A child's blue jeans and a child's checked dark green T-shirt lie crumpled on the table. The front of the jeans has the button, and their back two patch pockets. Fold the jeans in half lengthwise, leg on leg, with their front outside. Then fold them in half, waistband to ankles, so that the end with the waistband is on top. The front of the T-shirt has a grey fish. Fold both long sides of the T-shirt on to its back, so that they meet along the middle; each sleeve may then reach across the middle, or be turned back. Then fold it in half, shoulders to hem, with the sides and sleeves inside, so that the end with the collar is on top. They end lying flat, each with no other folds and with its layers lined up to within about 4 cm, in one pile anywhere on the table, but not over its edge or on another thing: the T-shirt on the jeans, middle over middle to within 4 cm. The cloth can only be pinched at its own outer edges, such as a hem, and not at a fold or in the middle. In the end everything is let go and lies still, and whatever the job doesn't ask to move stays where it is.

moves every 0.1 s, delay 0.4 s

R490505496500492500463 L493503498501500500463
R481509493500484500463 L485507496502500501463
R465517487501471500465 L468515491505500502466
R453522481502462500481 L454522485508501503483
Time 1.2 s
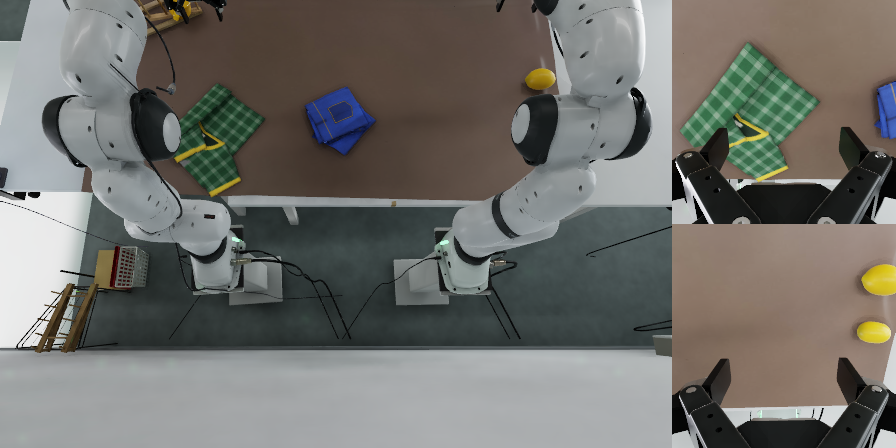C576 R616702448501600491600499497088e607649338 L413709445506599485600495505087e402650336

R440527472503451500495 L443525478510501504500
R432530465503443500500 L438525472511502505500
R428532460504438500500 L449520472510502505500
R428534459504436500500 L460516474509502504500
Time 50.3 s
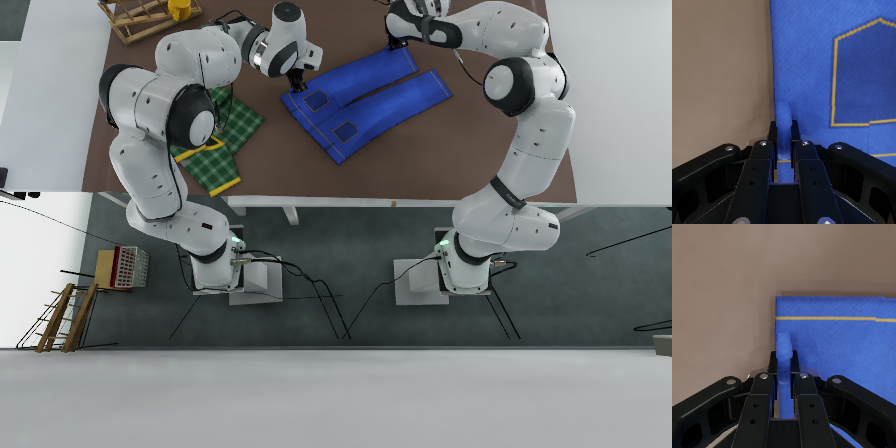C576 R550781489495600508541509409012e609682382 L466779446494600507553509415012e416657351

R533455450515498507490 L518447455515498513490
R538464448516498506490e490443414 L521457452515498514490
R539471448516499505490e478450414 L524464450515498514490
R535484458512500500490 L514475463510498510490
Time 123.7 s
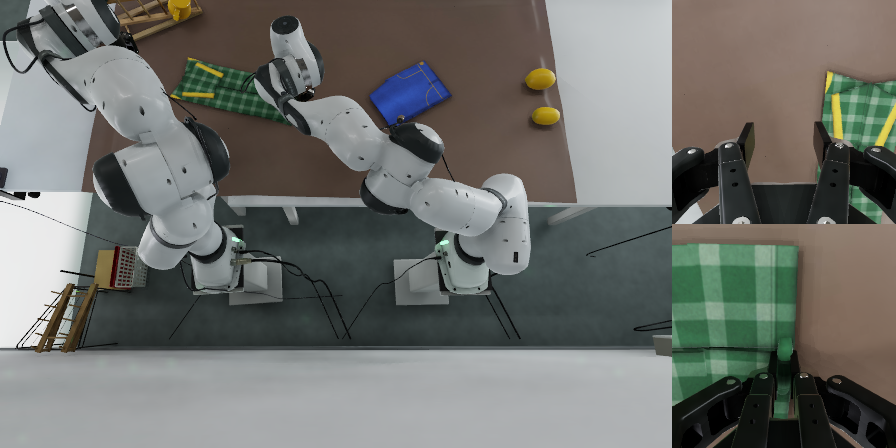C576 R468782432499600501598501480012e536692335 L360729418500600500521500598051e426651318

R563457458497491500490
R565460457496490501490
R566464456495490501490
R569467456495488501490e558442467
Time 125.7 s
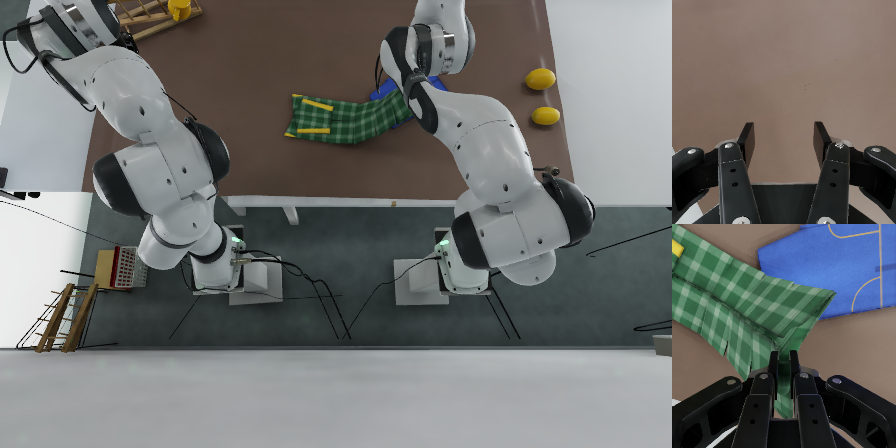C576 R553730416498600508593499536012e578653295 L360729418500600500521500598051e426651318

R539563537491496500490
R535568531492496500490
R532569527492496500490
R528568522493497500490
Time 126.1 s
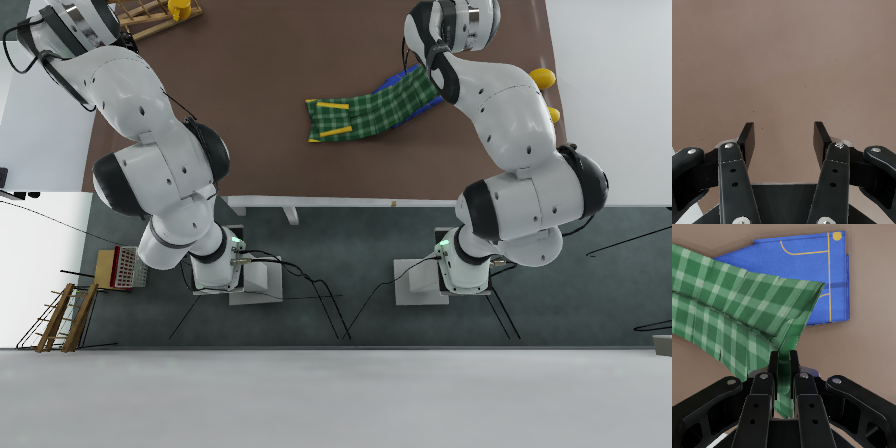C576 R569730430500600507591497542012e583649307 L360729418500600500521500598051e426651318

R524568519493498500490
R520568516493499501490
R517567513493499501490
R511562509493499501490
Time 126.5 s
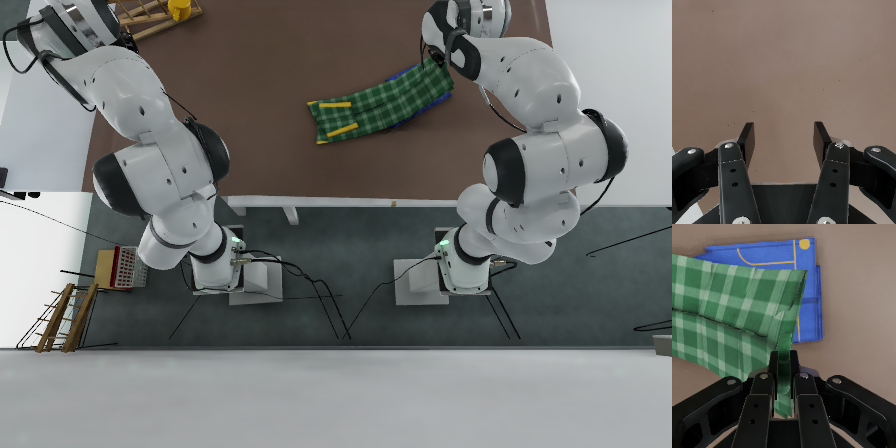C576 R582744442500600506590497544012e593647323 L360729418500600500521500598051e426651318

R508557506494499501490
R504553502494500501490
R502550499494500500490
R500547496494499500490
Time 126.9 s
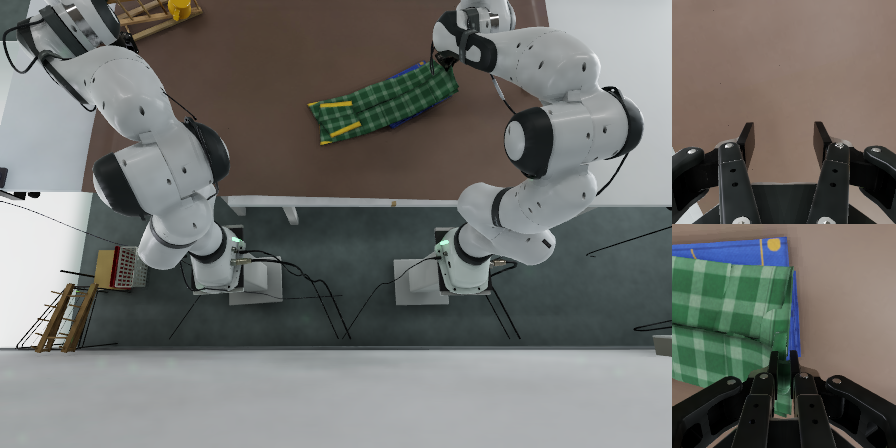C576 R590758449501600505589497545012e604648335 L360729418500600500521500598051e426651318

R498545495495499499490
R495538494495499499490
R493532492495499499490
R492526490495499499490
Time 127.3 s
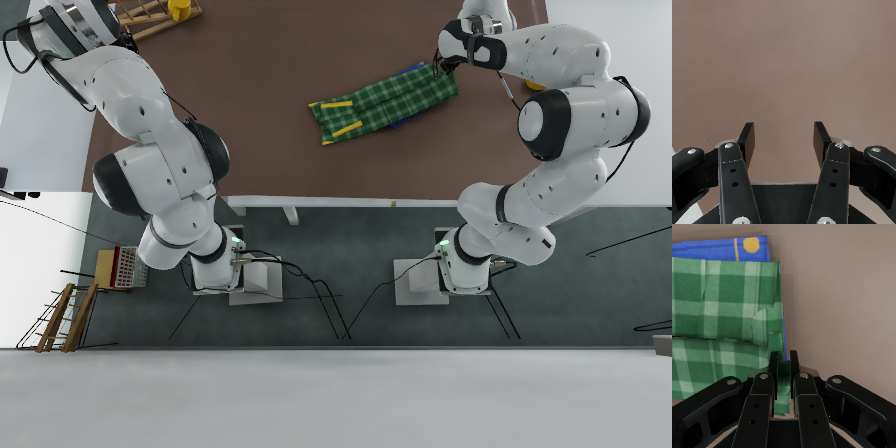C576 R594768453499600505590498544012e612651343 L360729418500600500521500598051e426651318

R492523490495498499490
R493522489495498499490
R493522489495498499490
R494521489495499499490
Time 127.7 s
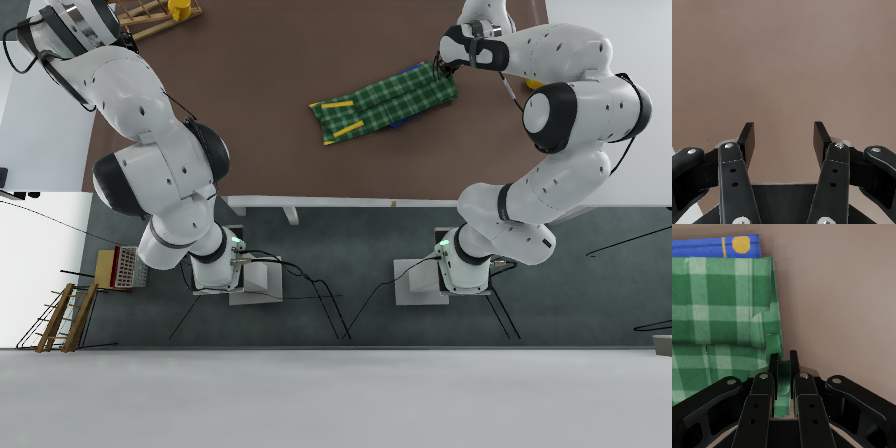C576 R595772454499600505590499544012e615653347 L360729418500600500521500598051e426651318

R496516491496500500490
R498509493497500500490
R501502496
R501500496
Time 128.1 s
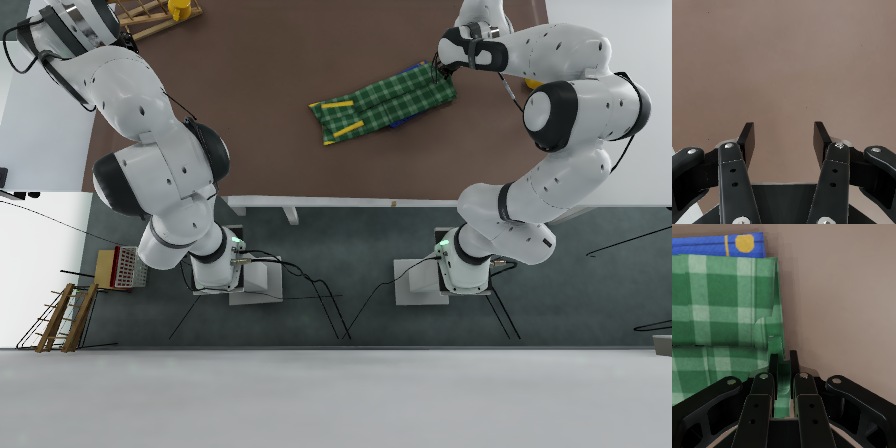C576 R594775453500600503589499545012e615653348 L360729418500600500521500598051e426651318

R501500497
R501499498
hold
hold
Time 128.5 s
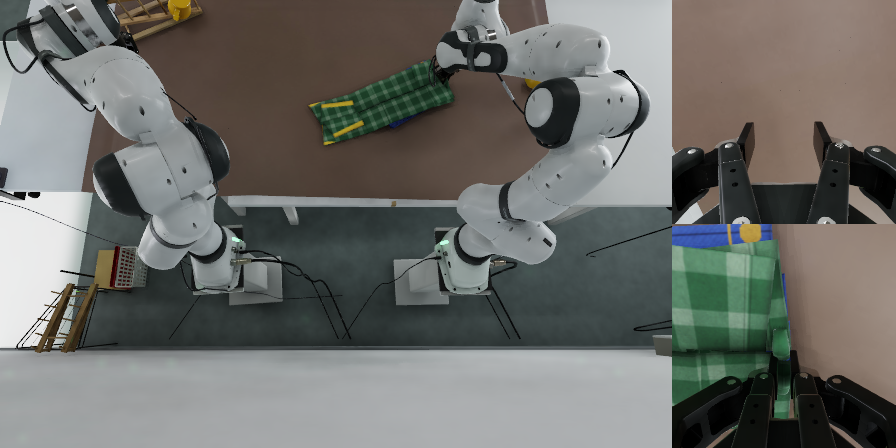C576 R593778452499600501589500545012e616654350 L360729418500600500521500598051e426651318

hold
hold
hold
hold
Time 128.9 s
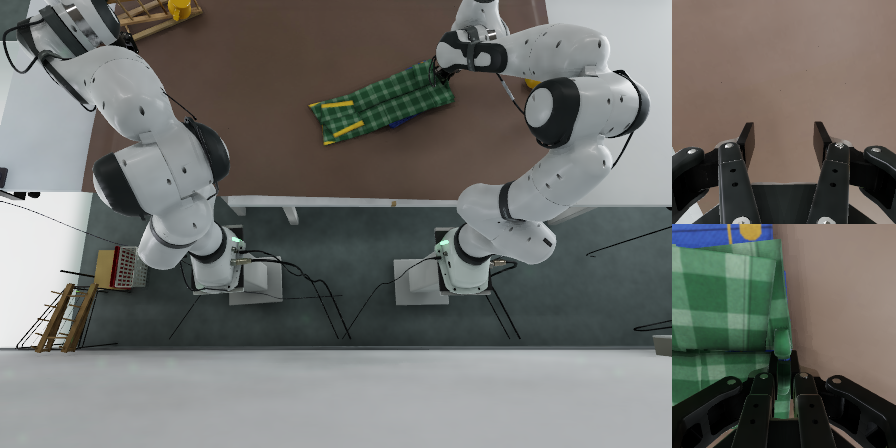C576 R593778451500600500589500545012e616654350 L360729418500600500521500598051e426651318

hold
hold
hold
R500498499500500500539
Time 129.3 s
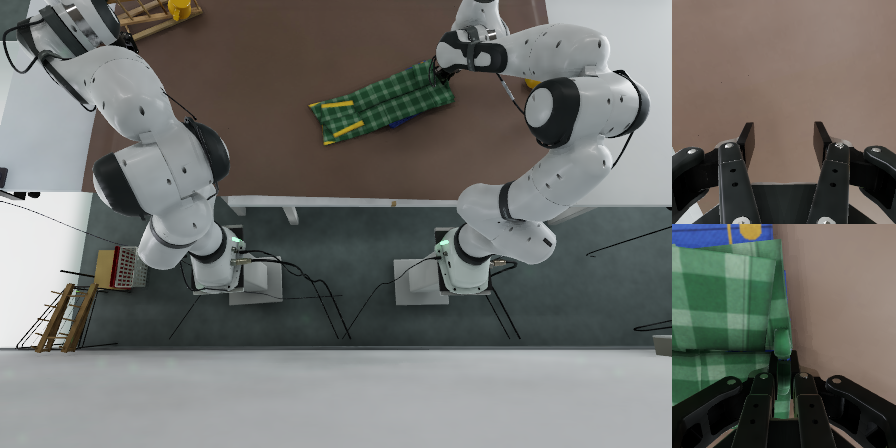C576 R593778451500600500589500545012e616654350 L360729418500600500521500598051e426651318

R500497499500500500539
R500494499500500500539
R500491499500500500527
R499476500500500500515
R498461501
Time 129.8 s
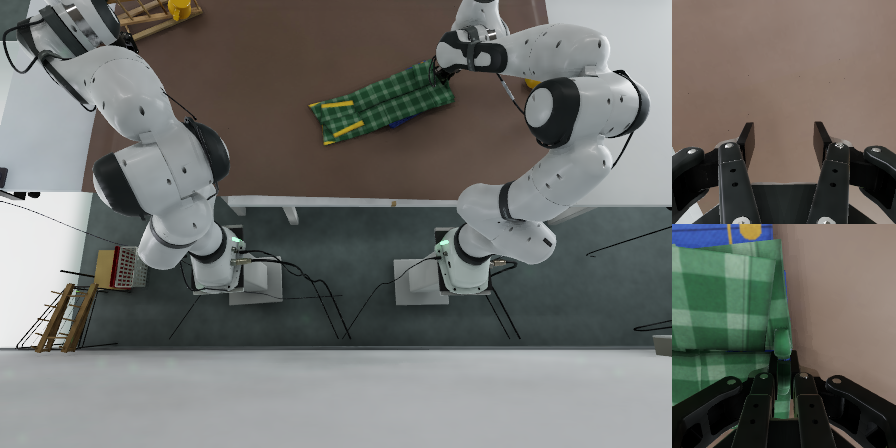C576 R593778451500600500589500545018e616654350 L360729418500600500521500598051e426651318

R475453495
R455452489
R432461481501497500500
R420471477
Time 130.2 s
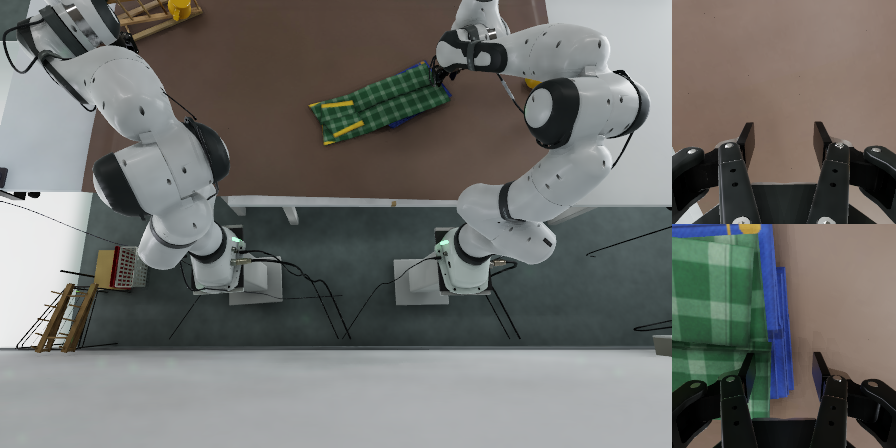C576 R593777451500600499590500545051e615654349 L360729418500600500521500598051e426651318

R413479475
R411483475
R411485477501500502500
R412486479
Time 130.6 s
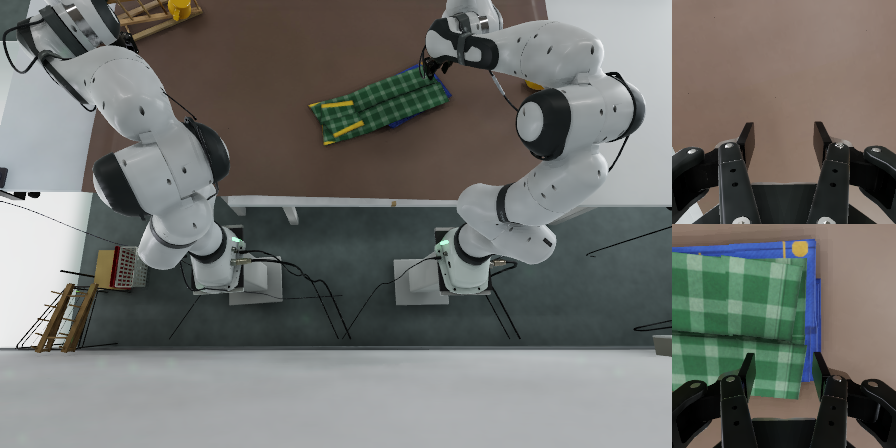C576 R580766448501600499589500546051e610651344 L360729418500600500521500598051e426651318

R411488480
R410492482
R408497484499499503500
R406502485498499503500
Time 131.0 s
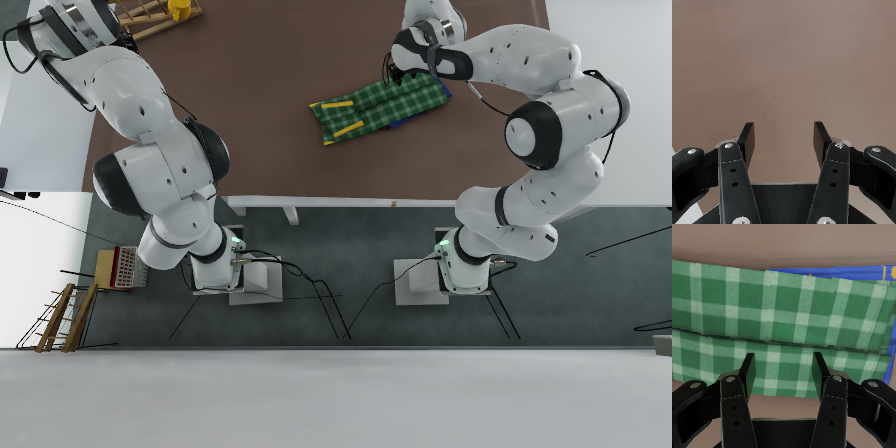C576 R553762440502600500588498548051e603650342 L360729418500600500521500598051e426651318

R405506486497499504500e481527549
R404508486497500504500e474531550
R407509488497500503500
R409509488498500502500
